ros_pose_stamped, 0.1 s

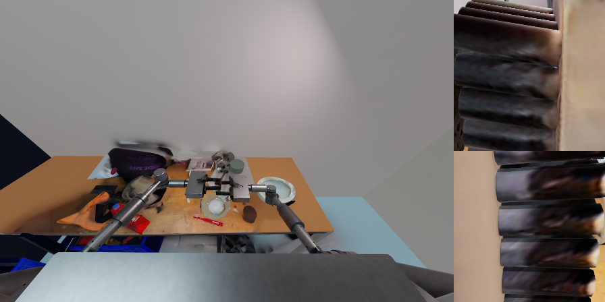R 500 39 220, 0 100 1, 100 0 0, 59. L 501 39 256, 0 -100 0, -100 0 0, 42. Base. Camera 83 -1 832, 77 0 -64, 0 -100 1
right_pose: {position: {x: 0.5005, y: 0.0389, z: 0.2200}, orientation: {x: -0.499, y: -0.497, z: -0.500, w: 0.503}}
right_gripper: {position: 0.0594}
left_pose: {position: {x: 0.5007, y: 0.0386, z: 0.2563}, orientation: {x: 0.499, y: -0.501, z: 0.502, w: 0.498}}
left_gripper: {position: 0.0422}
base: {forward: 0.0000, left: 0.0000, turn_left: 0.000}

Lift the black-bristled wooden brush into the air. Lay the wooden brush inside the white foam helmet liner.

right_pose: {position: {x: 0.5005, y: 0.0389, z: 0.2200}, orientation: {x: -0.500, y: -0.497, z: -0.501, w: 0.503}}
right_gripper: {position: 0.0547}
left_pose: {position: {x: 0.5008, y: 0.0386, z: 0.2562}, orientation: {x: 0.500, y: -0.501, z: 0.501, w: 0.498}}
left_gripper: {position: 0.0272}
